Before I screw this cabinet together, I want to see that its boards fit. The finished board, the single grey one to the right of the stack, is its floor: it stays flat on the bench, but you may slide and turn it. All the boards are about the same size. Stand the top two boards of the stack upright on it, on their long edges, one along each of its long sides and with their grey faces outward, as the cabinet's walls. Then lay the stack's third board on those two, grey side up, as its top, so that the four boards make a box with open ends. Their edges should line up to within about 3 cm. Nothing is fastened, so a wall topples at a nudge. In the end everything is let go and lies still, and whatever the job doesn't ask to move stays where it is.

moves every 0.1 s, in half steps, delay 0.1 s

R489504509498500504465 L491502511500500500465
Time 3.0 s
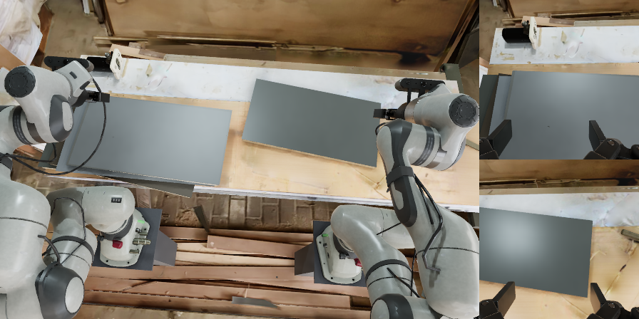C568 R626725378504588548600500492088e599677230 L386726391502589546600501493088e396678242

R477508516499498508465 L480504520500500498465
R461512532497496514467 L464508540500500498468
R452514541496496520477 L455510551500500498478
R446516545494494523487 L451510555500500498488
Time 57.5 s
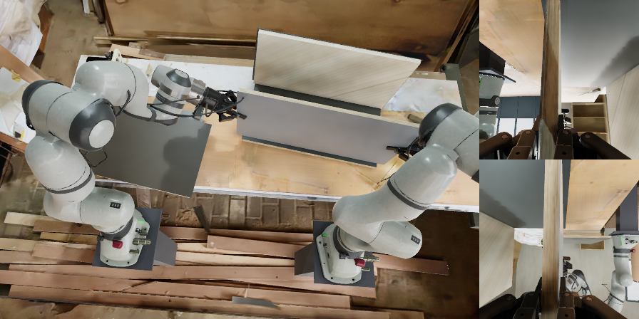C568 R643770373405524521479502402020e636667327 L511768401588543482521499598020e407660338

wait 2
R502508496 L502508502502500500490
R502516496 L502516500
R502518496502500498490 L502522502
R500516498 L500520502
R500512502 L500514504
R500510500 L498512502
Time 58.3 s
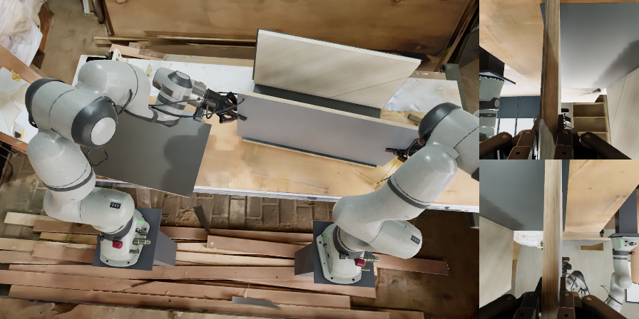C568 R643774372405525521479502402020e637669328 L511771401588543482521499598020e408661340

R500510500 L500512502
R500508502 L500510502
R500508502 L500510502
R500508502 L500510502
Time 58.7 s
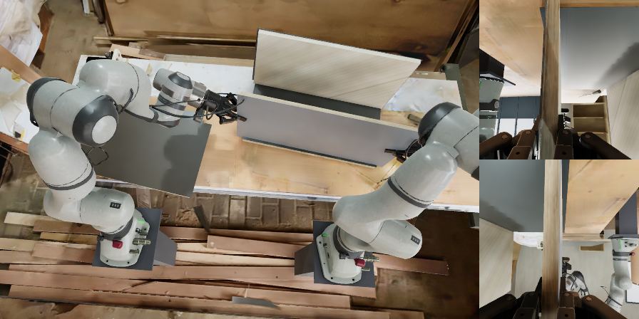C568 R643775372405525521479502402020e638669329 L511773401588543482521499598020e408662341

R500508502 L500508502
R500508502 L500508500
R500508500 L500508500
R500508500 L500508500
R500508500 L500508500
R500508500 L500508500
R500508500 L500508500
R500508500 L500508500
R500508500 L500508500
R500508500 L500508500
R500508500 L500508500
R500508500 L500508500
R500508500 L500508500
R500508500500500500514 L500508500502500500514
R500508500500500500509 L500508500502500500509
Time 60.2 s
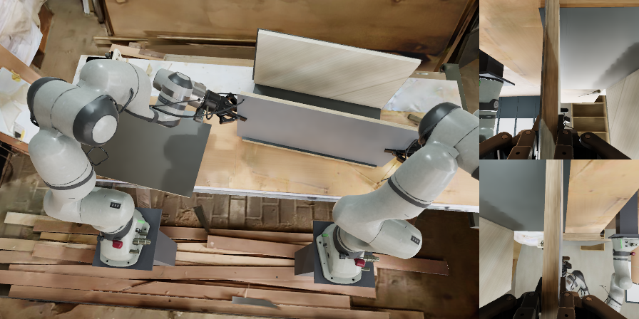C568 R643775372405524522478503402020e638670329 L511773402589543482521498598020e408662341

R500508500500500500509 L500508498502500502509
L496508498500502502508
R502492502 L494504497
R502492500 L493506495
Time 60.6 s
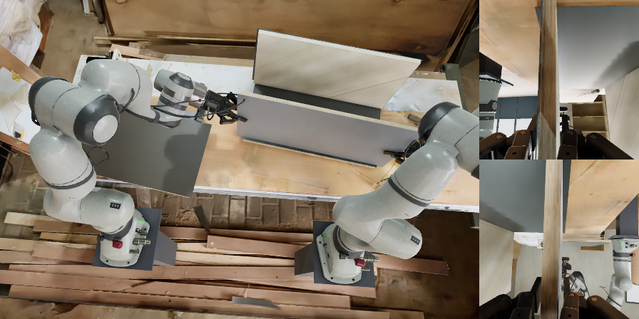C568 R643777372405524522479503402028e639670330 L512773402589542482521497598029e408662342

R502494500 L493506495
R502494500 L493506495
L493506495
L493506495
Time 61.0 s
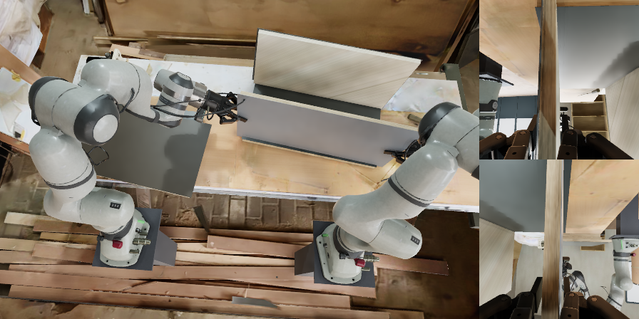C568 R643776372405524522478503402028e638670330 L512773402589542482521497598029e408662342

L494504497
hold
hold
hold
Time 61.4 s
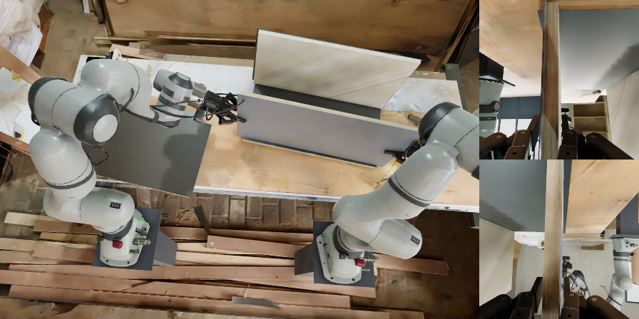C568 R643776372405524522478503402028e639670330 L511774401588543482521497598029e408662342

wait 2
R514498497500500498525 L488498503500500500525
R527494493500500498525 L477496506500500500525
R551490489500500500522 L457494510500500500521
R565488486500500502512 L447494509500500500512
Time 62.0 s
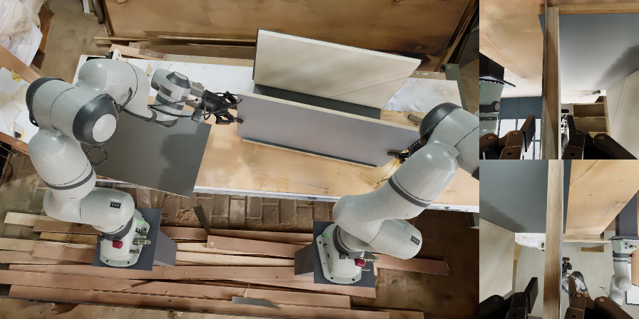C568 R649774371406525522478503402049e640671329 L507773403588543482521497598050e407661341

R573488485 L441494510
R569484483 L443494510
R565482484498498500500 L445494511
R550466481494498501500 L445496511
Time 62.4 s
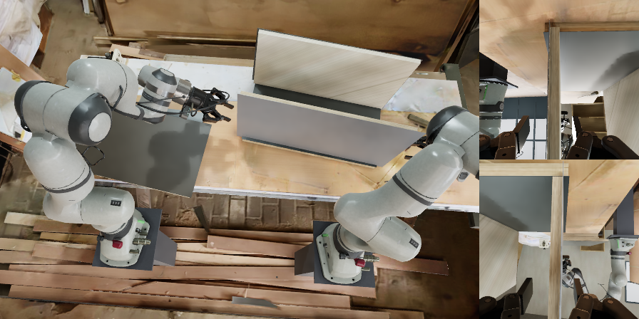C568 R661772368406525522478503402053e646674329 L496772405588543482521498598053e404660339

R536448480492498501500 L445498509504500500500
R526434479490498499500 L443498510
R515458487494500499500 L466498503
R505460487494500499500 L468498503506500499500
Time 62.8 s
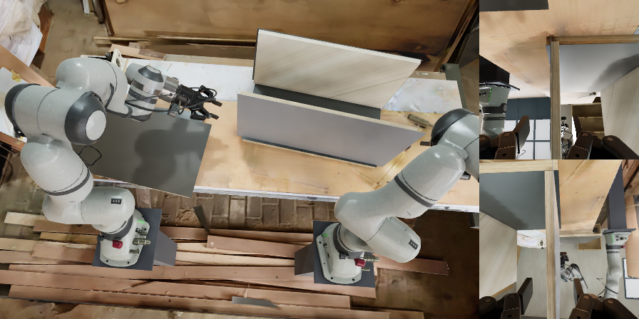C568 R669760363406527519479497402053e646673326 L484772407589543483521496598053e400659337

R496454484490498501500 L462500504510498499500
R496430482488498499500 L444500507510496499500
R499444488492500497500 L458498504506498497500
R499452486492498499500 L464502503508500499500
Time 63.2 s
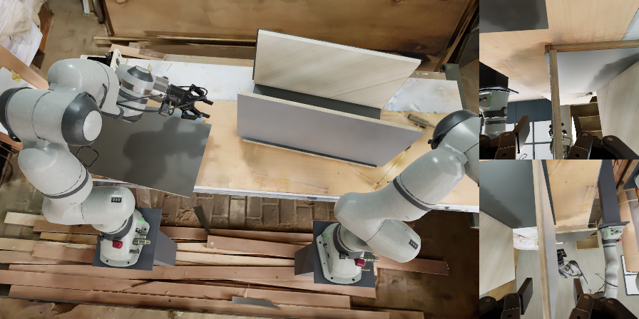C568 R669748360406529517480490403053e643668321 L475772408589543487519491598053e398658335

R496450482490498499500 L458504504510500499500
R498432482488498499500 L444502503512498499500
R499446486492500497500 L460500500510498499500
R495452486492498499500 L464500502510498499500
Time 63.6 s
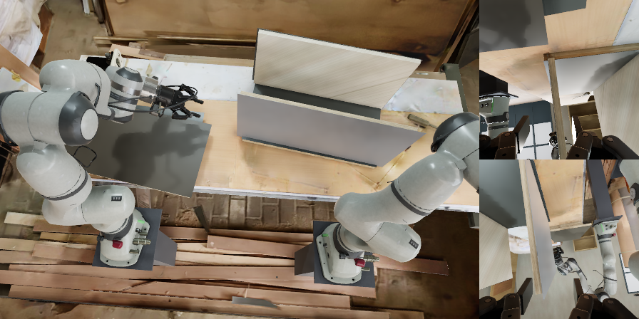C568 R669738357406531514480484403053e639664317 L467772409589544490519484597053e397657334

R488452485488498499500 L460502504512500499500
R488432483488498499500 L442504508512498499500
R493448487492500497500 L460502502508498499500
R481458488492500499500 L464500502510498499500
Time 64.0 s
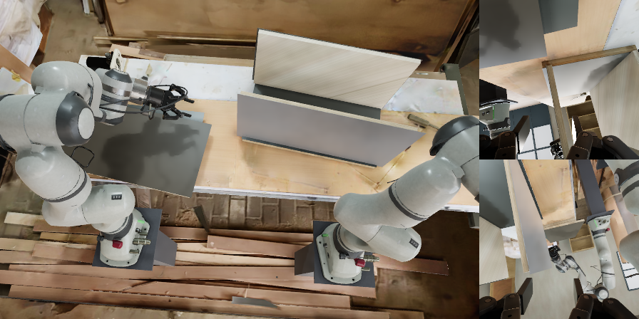C568 R667726354406533511481477405053e635660312 L458773410590544494517477596053e395656332

R465460489488500499500 L458500502512500499500
R454444486488500497500 L440502506514498499500
R471460489494502497500 L460502502508498499500
R463478492494502499500 L466502503508498499500
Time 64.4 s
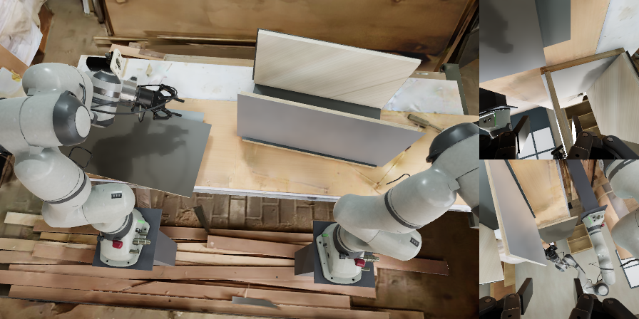C568 R660715350407535508480470407053e627656302 L448773410590544499516469594053e392656331

R447488497490502499500 L458502504512500499500
R431476497490502497500 L436502506516498498500
R429478495491506495500 L438502502514498497500
R429494497494506499500 L444504503514498499500
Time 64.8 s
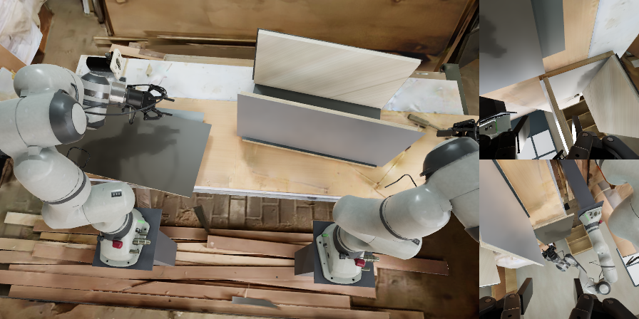C568 R650711349407536507479464409053e620653293 L439773411590543504515461591053e390656330

R426506503494504499500 L446504505514498499500
R426504505494502497500 L442504506514498499500
R428500503496504496500 L442504504514498499500
R428500503496506498500 L442504506514498499500
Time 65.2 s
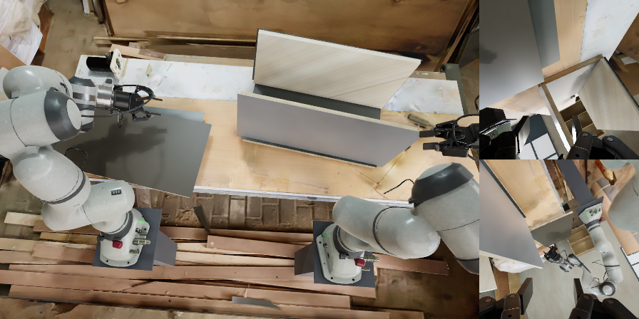C568 R633710349408538507476459412053e610653277 L425774412590542510513451586053e387656330

R428504505494506499500 L442502508514498499500
R428504505494506497500 L442504508514500499500
R426502505496504496500 L442504508514500499500
R426502503496506498500 L442504506514498497500
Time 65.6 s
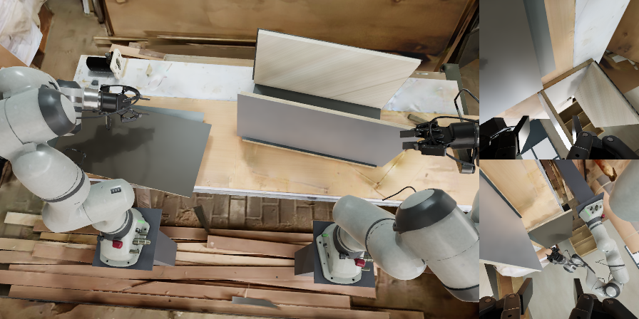C568 R620711349409540508473456414053e602655267 L415774413590540515511444582053e384657331

R428502503494506499500 L442504506514498497500
R428504503496506496500 L442504506514498499500
R428502503496504496500 L442504508514498499500
R428502503494506499500 L442504508514498499500
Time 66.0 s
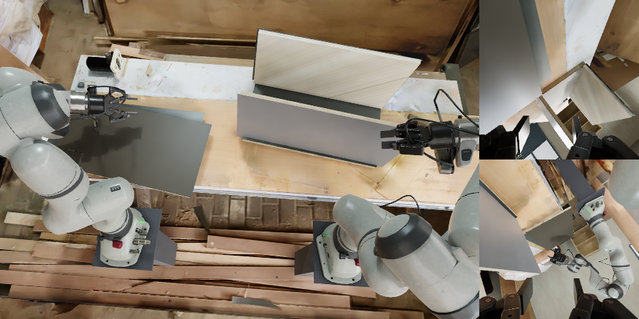C568 R604711349410542509470453417053e592660255 L402775414591537521509435575053e379659334

R428502505494506499500 L440504506514500499500
R428502505496506498500 L440502508514500499500
R426502503496504496500 L442502508514498499500
R428502503496506498500 L442506506514498499500
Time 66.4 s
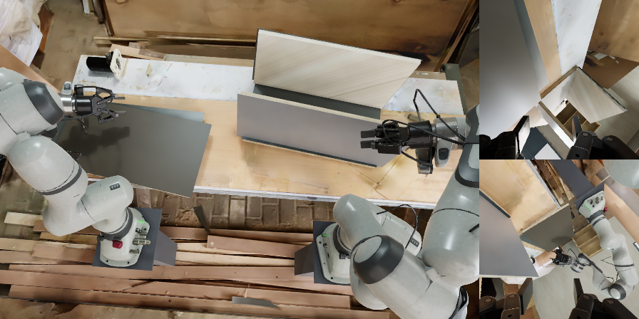C568 R591711349410543509468450420053e584666248 L391775415591534525508429570053e374661336

R428502505494506499500 L442506506514498499500
R428502505494506499500 L440504508514500499500
R428502505496504496500 L440504506514500499500
R428500505496504496500 L440502506514498499500
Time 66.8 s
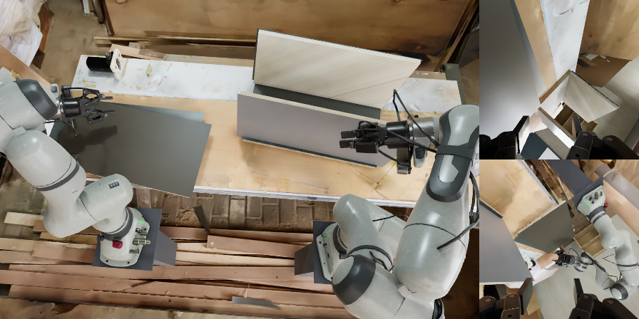C568 R574711349411545510464447423053e575675240 L377776416591530530506421561053e368665339

R426500503494506499500 L442504506514498499500
R426502505494506499500 L442504508514498499500
R426504505496506498500 L440504508514500499500
R428502505496504498500 L440504508514498499500
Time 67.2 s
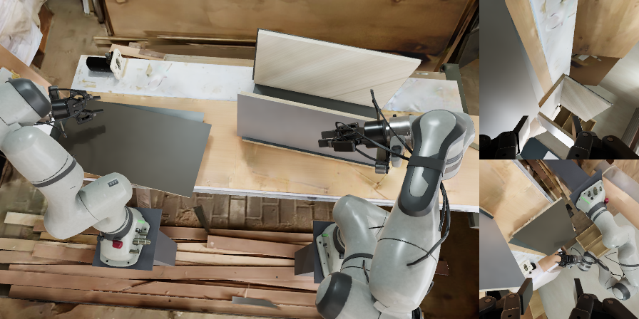C568 R561711349412547511462445426053e571683234 L367777417590527534504416554053e363668341

R428500503496504498500e478544478 L440504506514498499500
R428500503494504499500e480542482 L442504506514498499500
R426502505494506497500 L440504508516498498500
R428502505496506498500 L440504508516498498500
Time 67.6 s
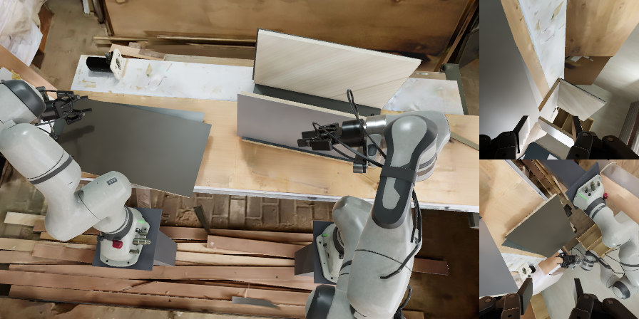C568 R546711349413549510459442429053e567692230 L355777418590523538503411546053e356673343

R426502503496506498500 L440504508514498499500
R428502503494504499500 L441502510514498499500
R426502505494504499500 L441502510514498499500
R428500507494504499500 L440504508514498499500
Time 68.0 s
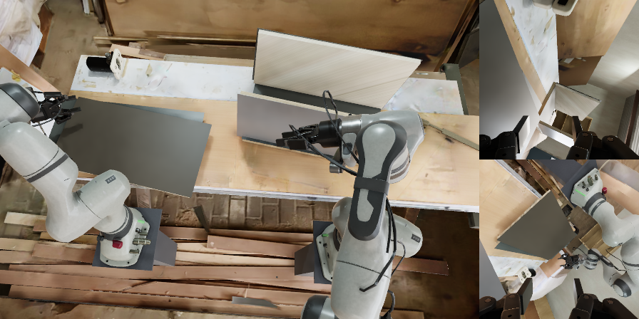C568 R529711349414551510456440433053e566699226 L341778419589517542501407536053e348681345

R428504505494506499500 L440504508516498498500
R428506503496506498500e515510487 L441502510516498498500
R428512505494506499500e519504488 L441504510514498497500
R428516503492506501500 L439504510514498499500
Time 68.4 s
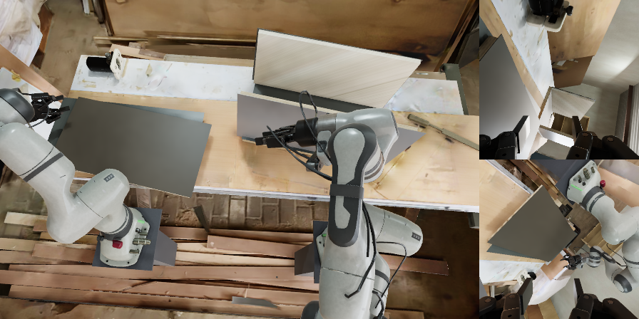C568 R515712349416553511453437438053e566702224 L329778420589512544500404526053e340688345

R428518507492506501500 L441504510516498498500
R433526511492506501500 L441502510514498499500
R435532508490506501500e502488504 L440504508514498499500
R436534508490506501500e509480505 L440504508514498499500
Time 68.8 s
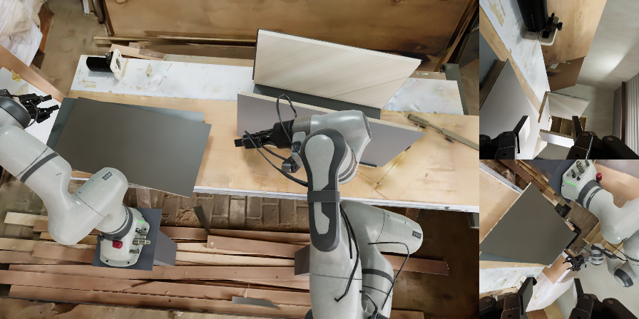C568 R501717349416553511451433444052e568702223 L317779421588507547499401517053e333698344

R440540506490506503500 L440508508516498498500
R444546507488506503500 L443516510516498498500
R451554511488508503500 L443520510514500499500
R455556512488508505500e501472514 L455530508512500499500
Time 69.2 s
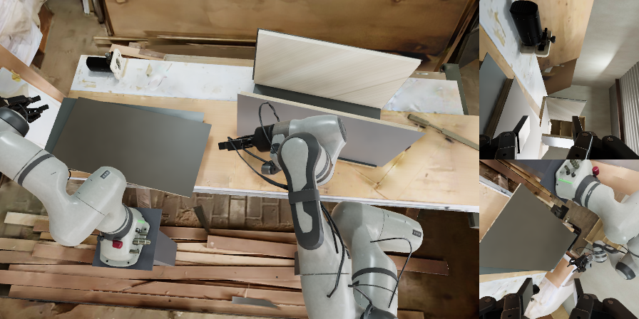C568 R491725350416553510450429451052e568700224 L307781421587502548498400508053e327709342

R461558510488508505500e508462515 L463540508510498499500
R465564507488506505500 L471548507510498497500
R471562509489506507500 L482552506508500499500
R473570511488508505500 L492556505
